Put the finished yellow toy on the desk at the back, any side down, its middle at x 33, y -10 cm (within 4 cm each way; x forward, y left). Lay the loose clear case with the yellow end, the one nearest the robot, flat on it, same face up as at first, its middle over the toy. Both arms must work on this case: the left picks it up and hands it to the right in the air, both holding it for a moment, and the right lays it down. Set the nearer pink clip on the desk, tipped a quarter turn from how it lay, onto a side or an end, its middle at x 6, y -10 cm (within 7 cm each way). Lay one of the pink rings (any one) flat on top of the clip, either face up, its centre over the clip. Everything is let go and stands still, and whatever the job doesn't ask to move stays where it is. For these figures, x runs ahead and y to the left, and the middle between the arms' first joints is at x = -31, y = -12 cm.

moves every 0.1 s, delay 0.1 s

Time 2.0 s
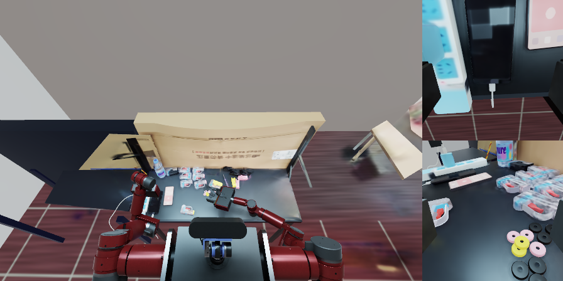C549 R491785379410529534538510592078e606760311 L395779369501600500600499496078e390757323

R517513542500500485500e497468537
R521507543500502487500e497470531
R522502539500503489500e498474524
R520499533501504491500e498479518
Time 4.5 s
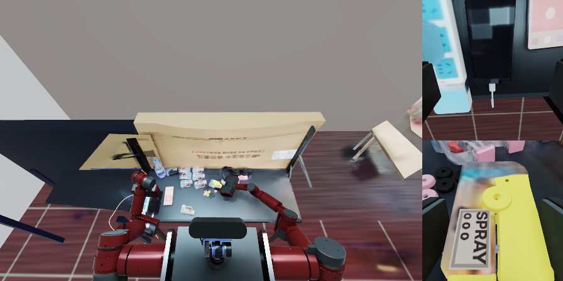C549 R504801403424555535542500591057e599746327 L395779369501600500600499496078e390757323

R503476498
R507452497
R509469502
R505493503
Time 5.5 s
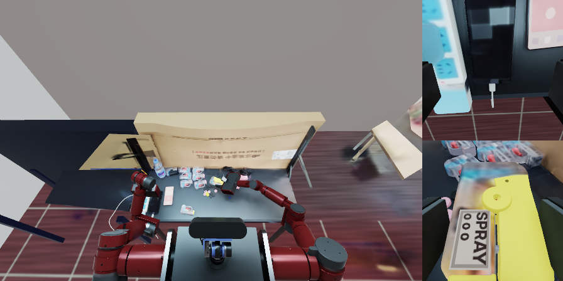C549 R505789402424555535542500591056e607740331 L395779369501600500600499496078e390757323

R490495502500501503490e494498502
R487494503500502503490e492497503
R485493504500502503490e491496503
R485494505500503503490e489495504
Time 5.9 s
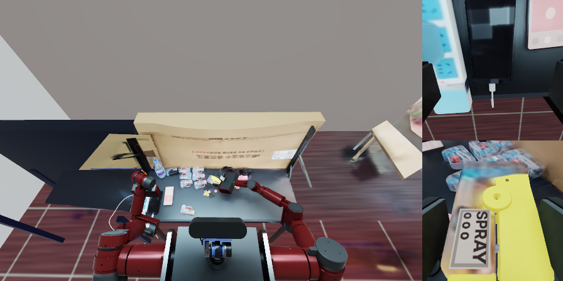C549 R500787404422551537544503590056e605739332 L395779369501600500600499496078e390757323

R485494507500504503490e489495504
R487496508500504503490e487494504
R488498510500505502490e487494504
R490502510499506500490e485494503
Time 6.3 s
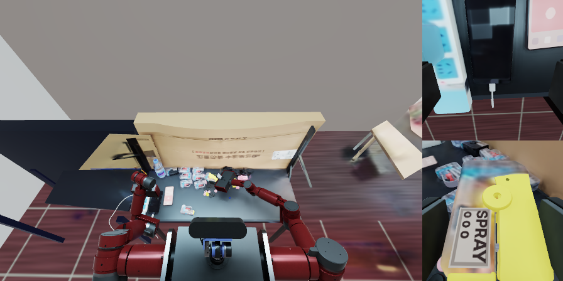C549 R495785408423547543551505586056e600737334 L395779369501600500600499496078e390757323

R493503512499507500490e485494503
R496505513499507499490e486493503
R499508512499507497490e486493503
R502509513499508497490e486493502
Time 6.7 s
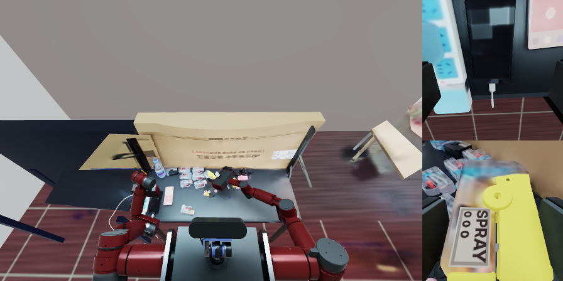C549 R493787414429549550560507579057e593734335 L395779369501600500600499496078e390757323

R504511513499508496490e486494501
R506512511499507495490e487494501
R508511510499507495490e489495501
R509511509499507495490e489497499
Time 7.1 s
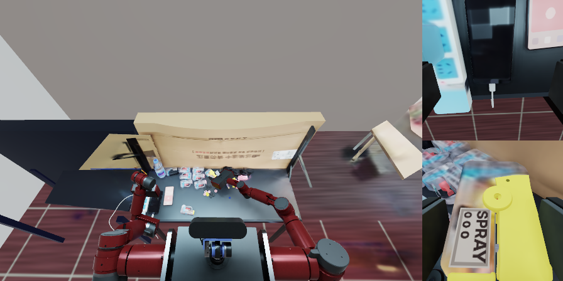C549 R496793419439554558571505571057e588731336 L395779369501600500600499496078e390757323

R508510507500506495490e490500498
R507510504499505496490e492501498
R506508503499503497490e494499499
R504505503499502498490e496498500
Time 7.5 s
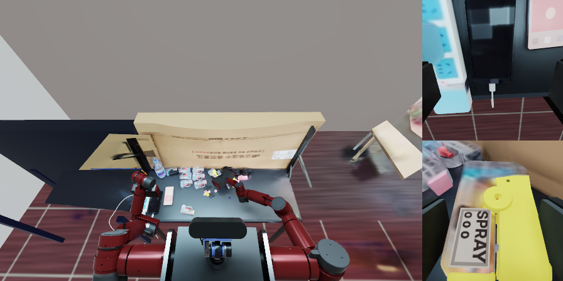C549 R501797422448559562577501564057e584730336 L395779369501600500600499496078e390757323

R502502502e497499500
Re500500500
hold
hold
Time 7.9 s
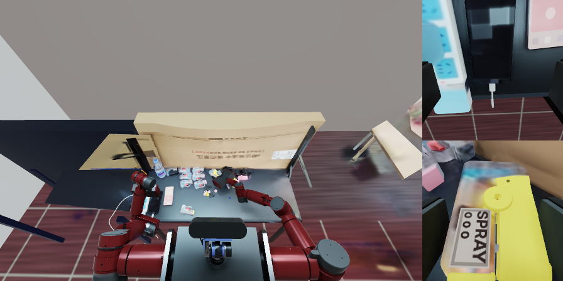C549 R502798423450560562578500562057e583730336 L395779369501600500600499496078e390757323

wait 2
R500501500
R500504499502499501490
R500507499
R501511498
R500506499500500500514
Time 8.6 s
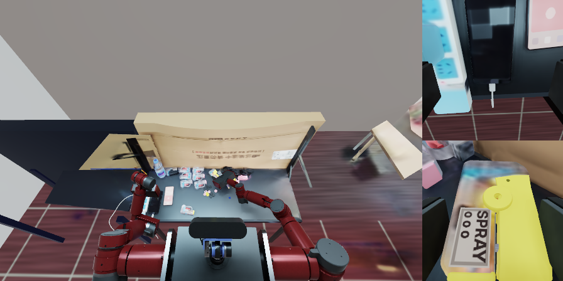C549 R502800423449559563578500563057e583733334 L395779369501600500600499496078e390757323

R499502499500500500512
R499500500500500500507
hold
hold
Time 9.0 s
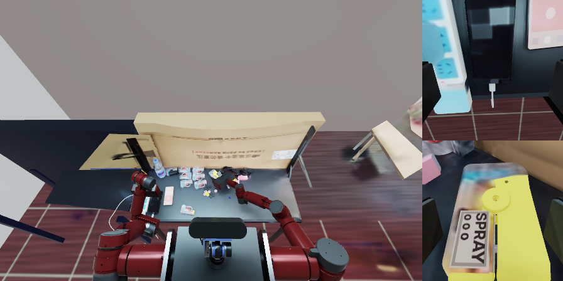C549 R502801423449559563578500563069e583734334 L395779369501600500600499496078e390757323

hold
R505484494
R510468488
R510472493500500501484
R507484497500499500484
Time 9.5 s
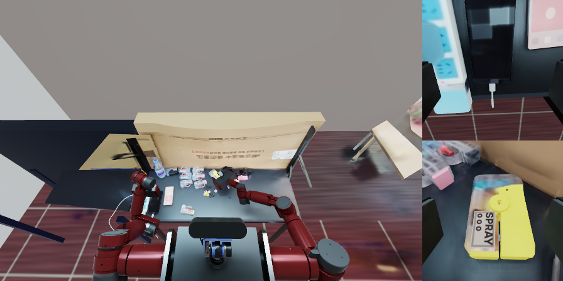C549 R504794419449559563578500563064e591731337 L395779369501600500600499496078e390757323

R503493498500500500494e507504498
R501498501e502509496
R499502498
hold
